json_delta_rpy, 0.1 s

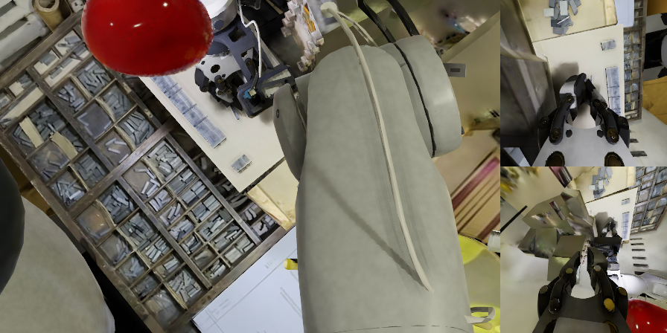R 418 -70 351, 27 20 -94, -90 40 -17, 12. L 386 40 152, -10 -47 -88, -98 20 0, 0. Camera 231 -146 952, 13 13 -98, 73 -68 0

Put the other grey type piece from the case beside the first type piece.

{"left": {"position": {"x": -0.3, "y": -0.3, "z": 0.4}}}
